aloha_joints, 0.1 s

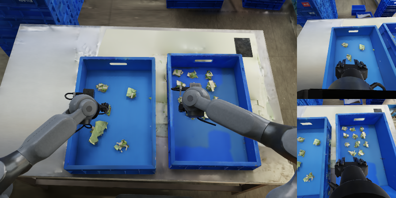R joints 48 61 -94 87 166 -25 55, 591 -118 152, 30 -3 -96, -1 -100 2, 44. L joints -29 -33 69 -93 -129 41 -47, 601 284 148, 46 -2 -89, -2 -100 1, 45. Camera 110 47 1243, 44 1 -90, 3 -100 0
[-0.508, -0.579, 1.213, -1.615, -2.258, 0.719, -0.828, 0.50, 0.840, 1.073, -1.637, 1.522, 2.896, -0.439, 0.968, 0.50]

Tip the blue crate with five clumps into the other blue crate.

[-0.677, -0.568, 1.437, -1.561, -2.266, 0.727, -0.710, 0.51, 0.743, 1.130, -1.504, 1.467, 2.902, -0.436, 1.058, 0.51]
